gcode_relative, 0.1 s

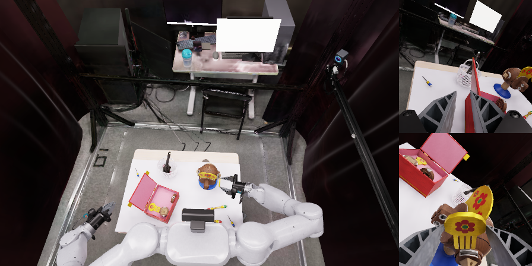R 364 -119 246, 35 88 -32, 77 -8 63, 49. L 207 475 291, 84 -44 -32, -30 -87 40, 17. Camera -105 -16 1518, 54 3 -84, 4 -100 -1

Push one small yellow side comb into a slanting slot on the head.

T1 G91 G1 X2.4 Y0.4 Z-1.2 A0.2 B-0.1 C-0.7 S6.0
T2 G91 G1 X0.0 Y0.0 Z0.0 A0.0 B0.0 C0.0 S17.3
